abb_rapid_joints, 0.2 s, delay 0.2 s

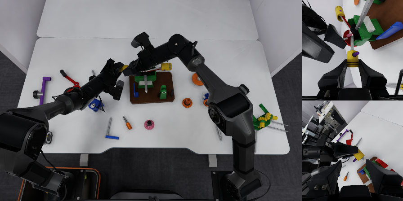R joints 29 130 -115 48 61 -40, 412 75 188, 1 76 -65, 77 -42 -48, 71. L joints -13 103 -44 28 -35 77, 428 125 157, 79 -49 -38, -27 27 -92, 32. Camera -1 3 849, 39 -1 -92, 1 -100 2
T_ROB_R: MoveAbsJ [29.2,129.7,-114.8,47.6,61.4,-39.5], vmax, fine, tool0;
T_ROB_R: g_MoveTo 70.8;
T_ROB_L: MoveAbsJ [-13.3,102.9,-43.7,28.2,-34.5,76.9], vmax, fine, tool0;
T_ROB_L: g_MoveTo 31.6;

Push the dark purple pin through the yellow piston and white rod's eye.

T_ROB_R: MoveAbsJ [29.2,133.0,-116.8,49.2,59.9,-59.4], vmax, fine, tool0;
T_ROB_R: g_MoveTo 72.3;
T_ROB_L: g_MoveTo 0.0;
